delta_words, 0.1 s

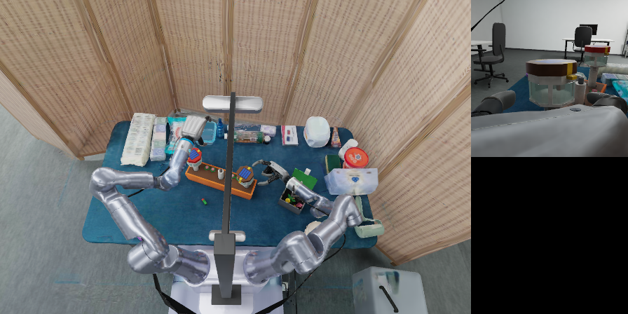R 130 1152 605, -97 0 -23, -23 -2 97, 87, tips -17 78 138, -22 154 133, -28 82 85, -45 82 78, -63 85 72. L -97 972 710, 47 83 31, 16 -43 89, 91, tips 0 71 141, 10 154 148, 16 84 79, 34 89 74, 51 88 66. Camera 1331, 2 85 52, 100 -3 0

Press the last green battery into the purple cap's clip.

R right 4 away 5 cw 1 open 7t500500500i500500500m500500500l500500500 L left 32 down 20 near 10 tipnear 1 tipleft 1 open 6t500500500i500500500
